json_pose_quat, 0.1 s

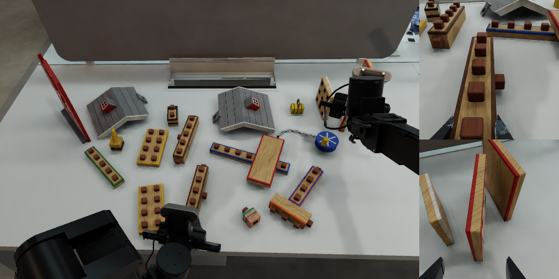R 574 -343 144, 80 -33 -50, -38 -93 0, 47. L 330 76 26, 95 -18 -26, -19 -98 0, 31. Camera -1 -1 701, 64 4 -77, 2 -100 -3
{"right": {"position": [0.574, -0.343, 0.144], "rotation": [0.097, 0.851, -0.165, 0.489], "gripper": 0.047}, "left": {"position": [0.330, 0.076, 0.026], "rotation": [0.057, 0.790, -0.075, 0.606], "gripper": 0.031}}

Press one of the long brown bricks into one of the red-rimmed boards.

{"right": {"position": [0.588, -0.347, 0.137], "rotation": [0.100, 0.846, -0.174, 0.494], "gripper": 0.046}, "left": {"rotation": [0.057, 0.790, -0.074, 0.606], "gripper": 0.000}}
